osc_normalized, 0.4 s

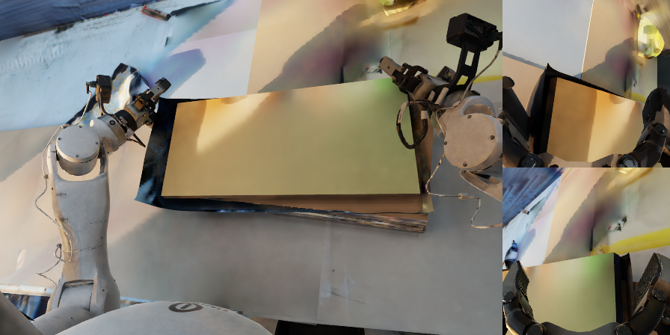R 595 -243 178, 87 38 -32, 9 -76 -64, 120. L 582 314 174, 83 -30 -47, 15 -69 71, 120. Camera 152 -192 754, 36 36 -86, 13 -93 -33

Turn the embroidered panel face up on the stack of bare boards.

[0.006, 0.060, -0.145, 0.002, -0.007, -0.017, -1.00, 0.024, -0.055, -0.144, -0.002, -0.005, -0.010, -1.00]
